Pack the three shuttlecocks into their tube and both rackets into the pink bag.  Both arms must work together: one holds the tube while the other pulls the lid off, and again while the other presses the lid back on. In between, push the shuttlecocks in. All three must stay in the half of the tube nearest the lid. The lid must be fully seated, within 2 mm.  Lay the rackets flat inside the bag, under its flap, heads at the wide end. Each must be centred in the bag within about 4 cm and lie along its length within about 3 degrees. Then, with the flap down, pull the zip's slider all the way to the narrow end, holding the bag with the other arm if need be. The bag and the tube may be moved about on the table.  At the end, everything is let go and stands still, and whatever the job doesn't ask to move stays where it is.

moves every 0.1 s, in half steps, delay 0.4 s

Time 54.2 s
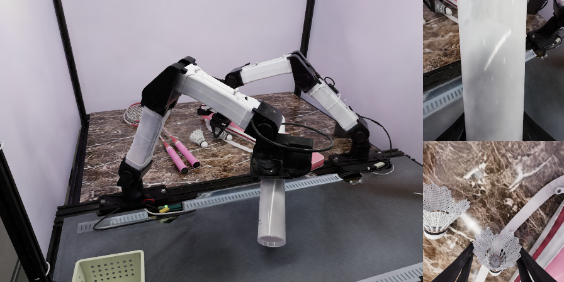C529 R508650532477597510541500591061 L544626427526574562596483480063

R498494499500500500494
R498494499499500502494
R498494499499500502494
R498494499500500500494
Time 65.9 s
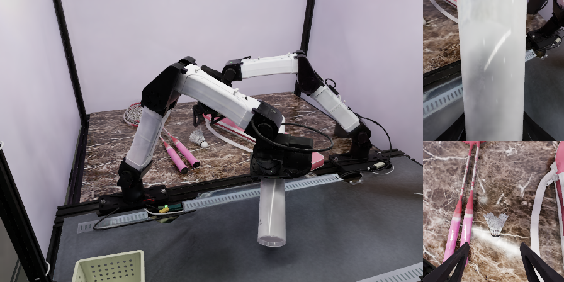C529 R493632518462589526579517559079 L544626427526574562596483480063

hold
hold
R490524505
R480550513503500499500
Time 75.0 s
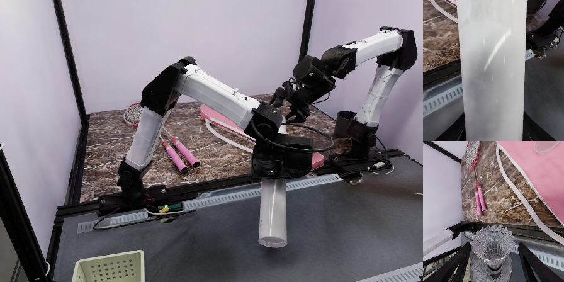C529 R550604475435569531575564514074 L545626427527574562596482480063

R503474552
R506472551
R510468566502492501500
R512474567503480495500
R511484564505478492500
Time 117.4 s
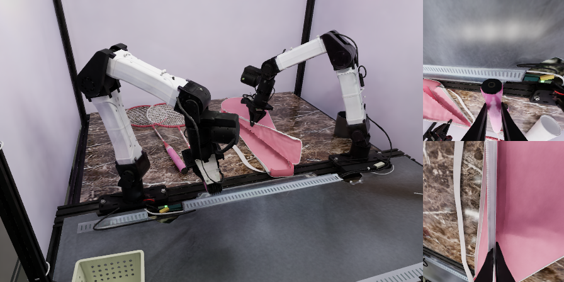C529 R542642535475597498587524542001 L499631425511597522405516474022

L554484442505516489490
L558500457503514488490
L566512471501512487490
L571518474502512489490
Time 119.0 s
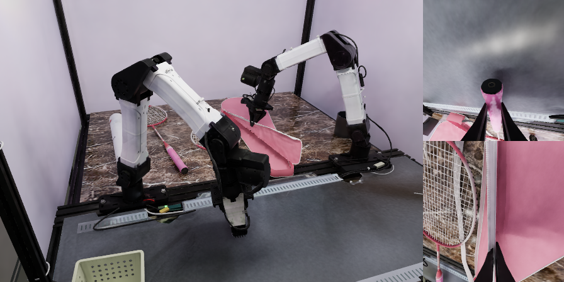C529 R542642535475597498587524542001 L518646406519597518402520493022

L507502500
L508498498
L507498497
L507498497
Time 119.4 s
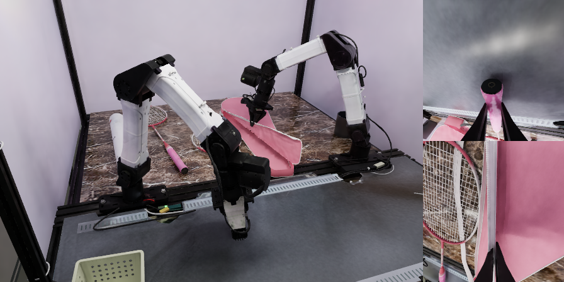C529 R542642535475597498587524542001 L518648406518597518402520494022

L507498497
L504498498
L504498498
L504498498
L504498498
hold
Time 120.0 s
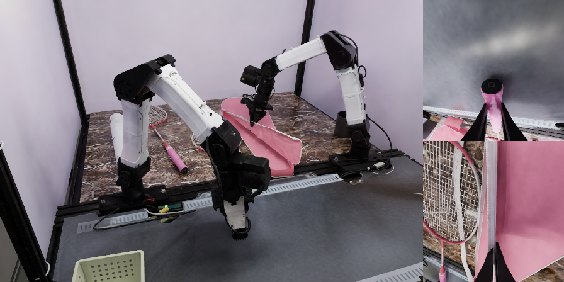C529 R542642535475597498587524542001 L519648406519597518402520493022

L520498513501502498490
L537498528501504498490
L551496542503506499490
L563492547501510498490
L566488545501512498490
L566488542502516497490
L566490542502520497490
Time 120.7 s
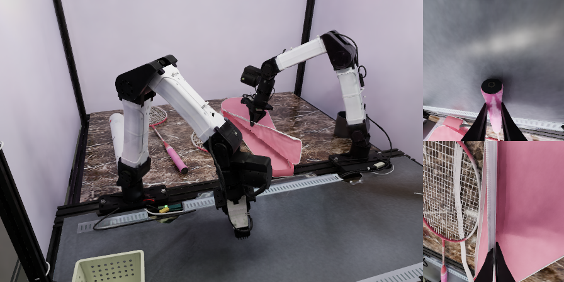C529 R542642535475597498588524542002 L521649409518597518402520491022

L568490543502522497490
R498500496 L568490546504522498490
L563490550504516498490
L551490554503512499490
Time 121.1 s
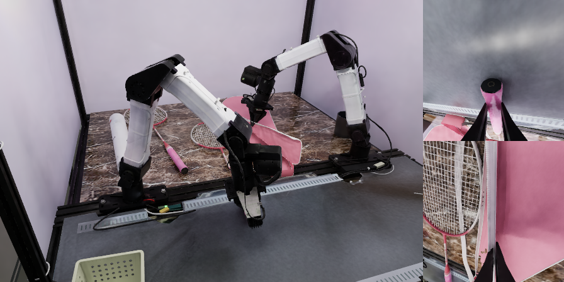C529 R543642535475597498588523542002 L528649418517597517403519487022

L543490558503512499490
L539490562502510501490
L538490564502510501490
R504502493 L530492569502512501490
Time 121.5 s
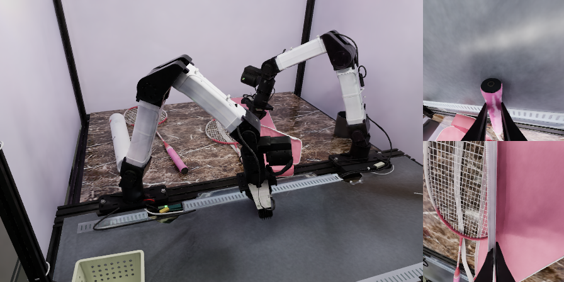C529 R542642535475597497588524542002 L537649425520597517402521493022

R504502490 L517492577503514502490
R501502487498492499499 L506492587507514504490
R501502487498492499499 L502492591510516504490
R503502492 L498492582508514503490
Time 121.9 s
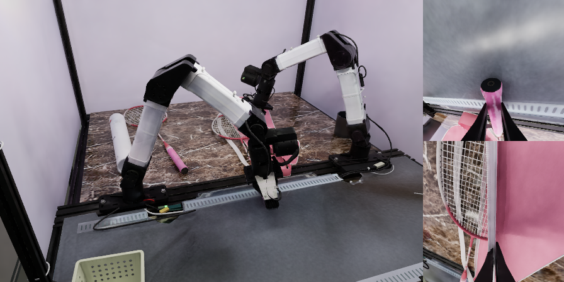C529 R542641536474597499589524540002 L543649433521597514403522494022

R505502492 L493494586508512503490
R505502492 L492492595510510504490
R504504493 L489492595510508504490
R507504500 L494494581508508503490
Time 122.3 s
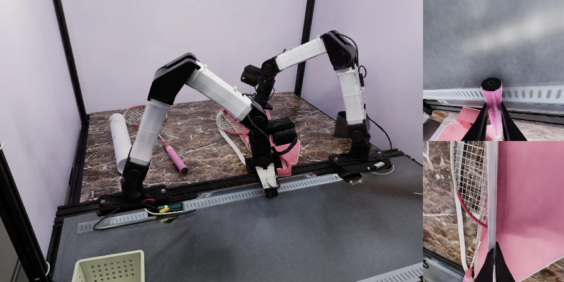C529 R542641536474596499588524541001 L544649444522597512403522496022

R508504505499506497499 L497494576506508502490
R508504510501508498499 L503492554504506500490
R506502509501508498499 L506492551504504500490
R506502509501506498499 L507492545
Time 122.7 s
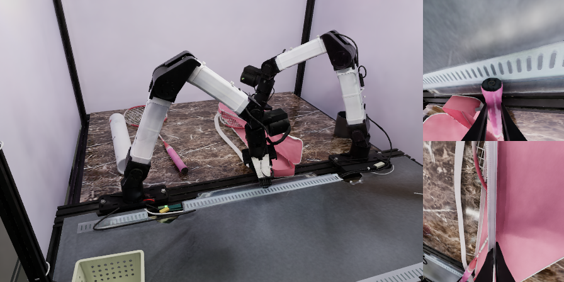C529 R541641534473596497586525545001 L543649457521597513402522499021

R505502508501506498499 L507492545
R503502507 L507488538
R501500506 L506488532
R501500506 L507488526
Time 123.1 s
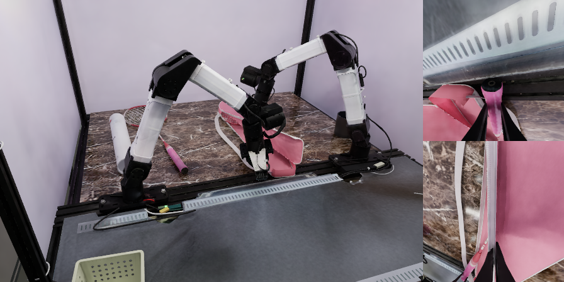C529 R541641533474597496586525545001 L542649466521597513402522501021

R500500504 L506488528
L506488528
L504488527
L506488525
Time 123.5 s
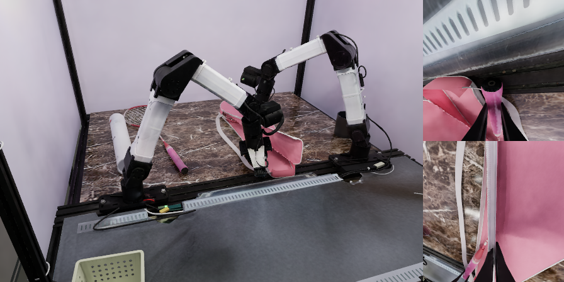C529 R542642534475597497587524543002 L542650471522597514402522501021

L504488524
L502488515
L501488510
L502488504
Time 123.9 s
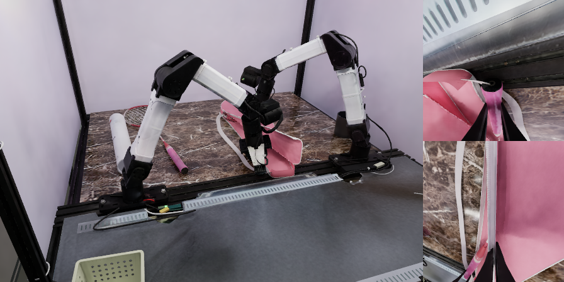C529 R542642534475597497587524543002 L542650474522597514402522501021

L502488504
L502488504
L502488504
L502488504
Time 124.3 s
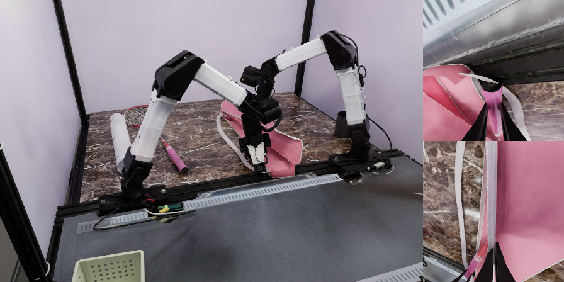C529 R542642534475597497587524542002 L543650476522596514402522501021

L502490504
L502494504
L503496502
L503498502
hold
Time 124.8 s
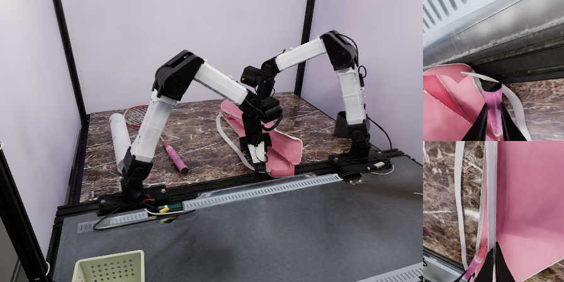C529 R542642534475597498587524542002 L543649476522597514402522502021

hold
L515486498498498499505
L530474493494494498500
L545476493494490498500
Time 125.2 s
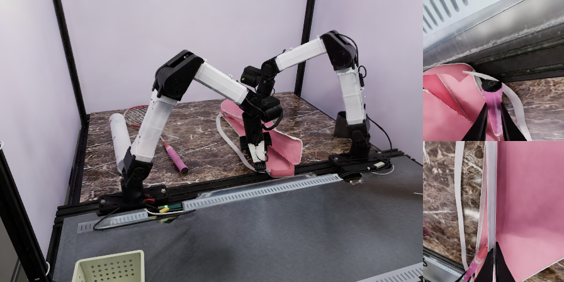C529 R542642534475597498587524542001 L543648476521597514402521502021

L550486492496488500500
R500500496 L542504489500488500500
L538514489504490498500
L534514488504490498500
L536514492504490498500
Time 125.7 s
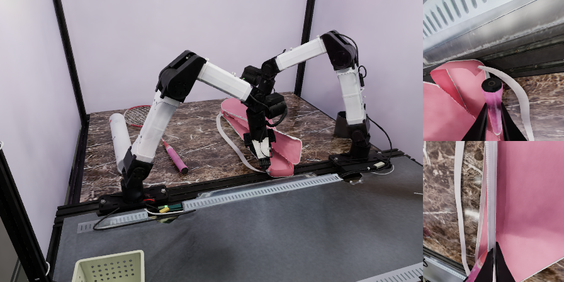C529 R542642535474597498588524542002 L547646477520597513402521499021

L542508493504488498500
L542506493502488497500
L540500492501488498500
L543498492501488498500
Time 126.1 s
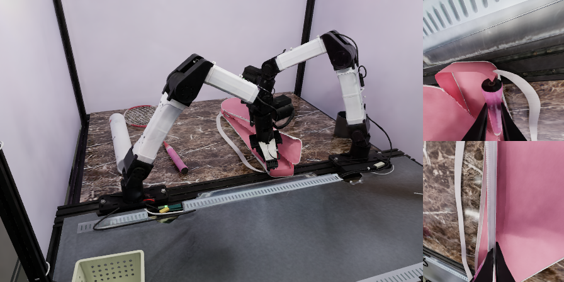C529 R542642535474597498587524542001 L551648477519597514402520496021

L534498491501490498500
L525498490502492497500
R494498501 L517496487502496494514
R494498501 L515496488502496494511
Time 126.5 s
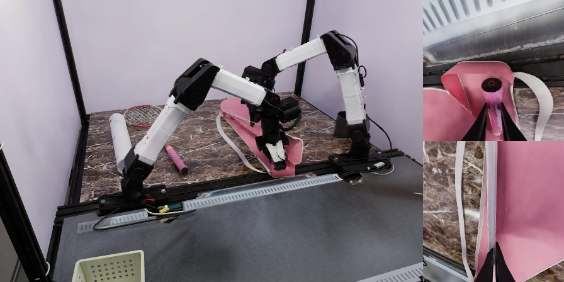C529 R542642535475597497587524543001 L557649478518597516402520491021

R496498500 L515496488500498496508
L511498486
L511496486
L510498488
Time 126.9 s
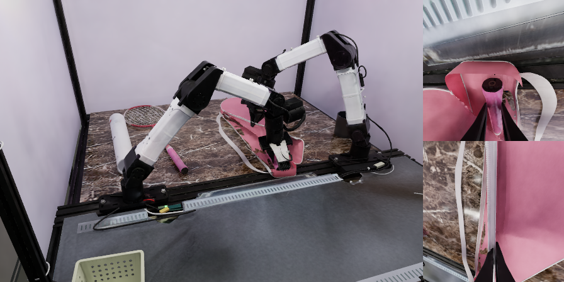C529 R543642535475597498587523544001 L559649479517597517402519489028

L504472486
L497444482
L479408477
L459376474499498497500
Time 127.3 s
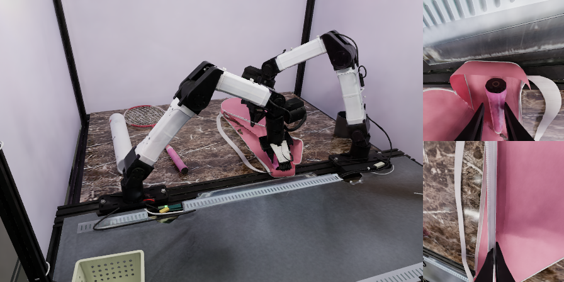C529 R543642535475597498587523543001 L559649478517597518403519488032

L431376478499496497507
L407392486499492497507
L385430491498490503505
L396478493495492511500
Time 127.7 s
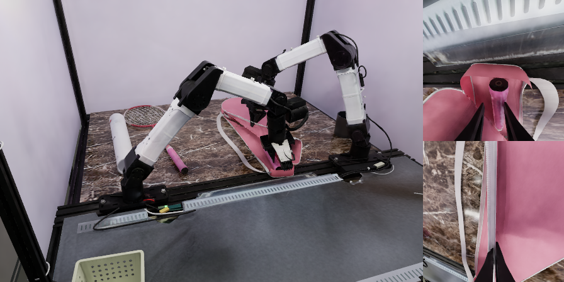C529 R542642535474597498588524541001 L559646476517597518403519488032

L396500500494490513500
L390506506494488513500
L371502508495486511500
L401488511498488506500
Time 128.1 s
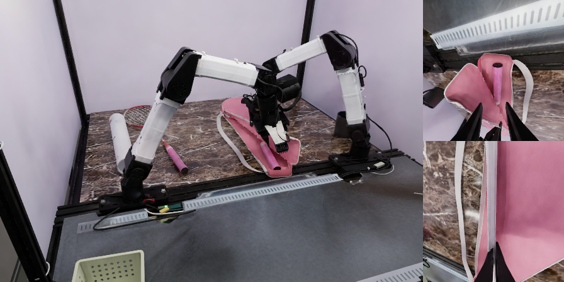C529 R542642535474597498588525540001 L552628473524595520405527487038

L408484510501490503500
L405498508501490503500
L381514505497488508500
L401510506497490508500
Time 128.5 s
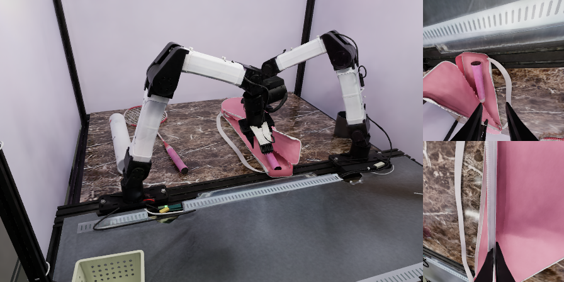C529 R542642535474597498588525541001 L539628472518596519404522482038

L408502508500490504500
L404506506500492504500
L380518502497490508500
L401512503497492508500
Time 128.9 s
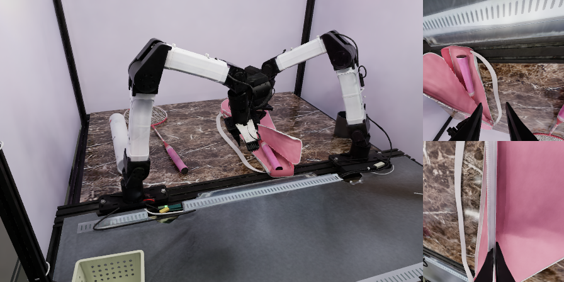C529 R542642535474597498587524542001 L527627472518596520405522478038

L406508502498494506500
L404512498498494506500
L382522496496492510500
L402518494496494510500
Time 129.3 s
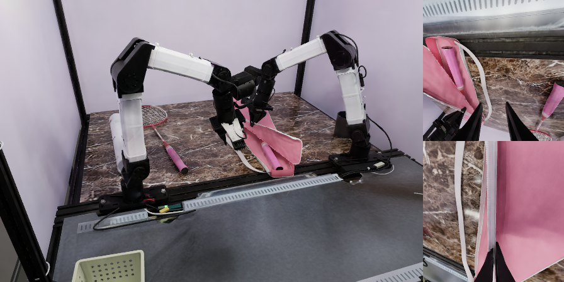C529 R542642535475597498587524542001 L516626473518596522407523473038

L404514494496496510500
L400522489495498511500
L378530487491496514500
L398524485493498512500
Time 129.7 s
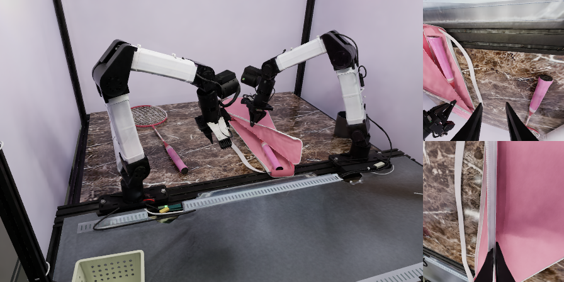C529 R542642535475597498587524542001 L505625474518595525409525468038

L403536481490498512500
L411552477489500514500
L406566476487498513500
L417556478489498510500
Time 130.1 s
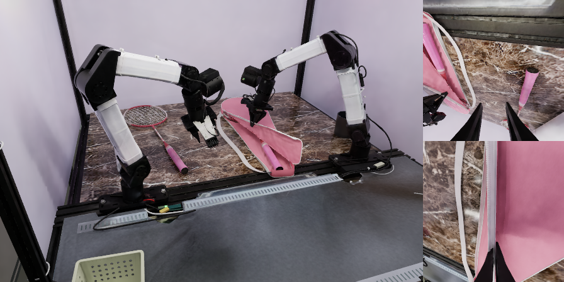C529 R542642535475597498587524542001 L494624476518594528411527465038

L445540482491500506500
L460538484492502505500
L465544485491502506500
L463548484491502506500
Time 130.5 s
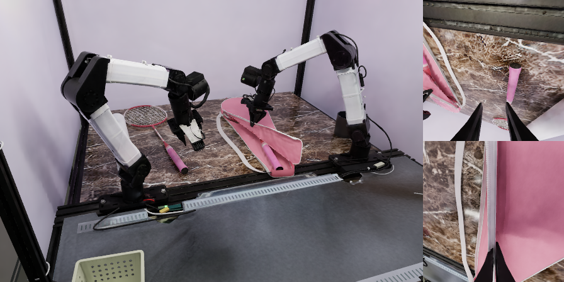C529 R542642535475597497587524542001 L482628475514595527411524461038

L465544485491502506500
L469538485492502505500
L470538483492500505500
L469538482492500505500
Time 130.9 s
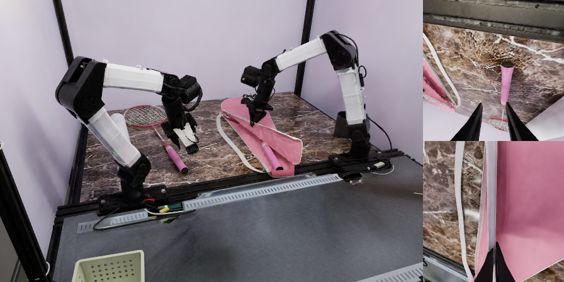C529 R542642535475597497587524542001 L478631475513595527412524460038

L469538482492500505500
L471534482492502505500
L476528482492502505500
L480526483491502504500
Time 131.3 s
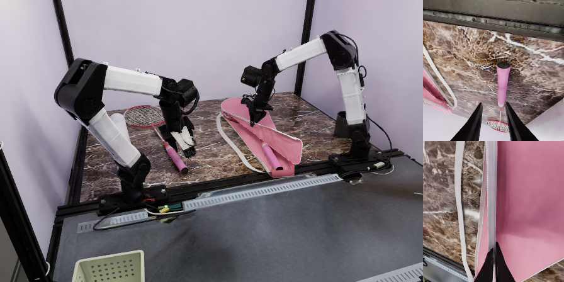C529 R542642535475597497587524542001 L476634475513595528412524459038

L480524483491502504500
L480524480490502505500
L480524480490502505500
L481522481492502505500
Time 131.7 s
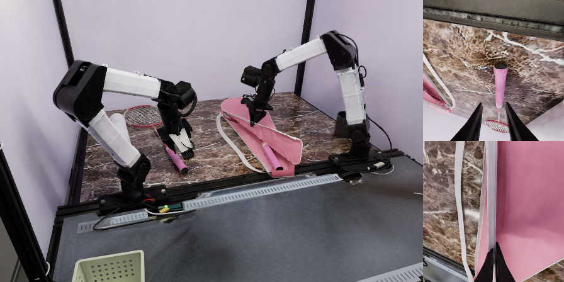C529 R542642535475597497587524542001 L475636475513595528412524459038

L488514485493502503500
L492508490
L496502495
L496502495
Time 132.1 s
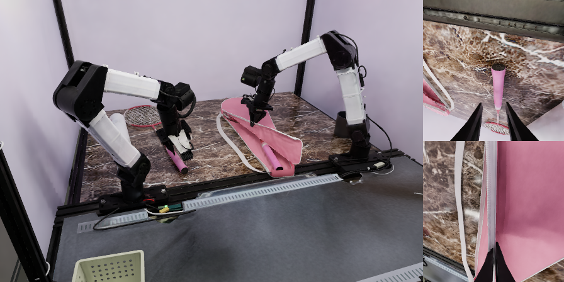C529 R542642535475597497587524542001 L474637475512596527412523459038

L498502496
hold
hold
hold
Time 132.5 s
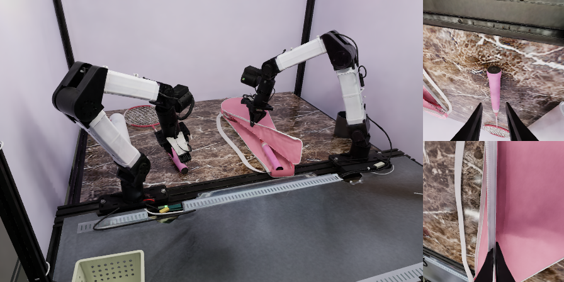C529 R542642535475597497587524542001 L473638473512596525411522459038

hold
L503520507
L507540511
L508554517
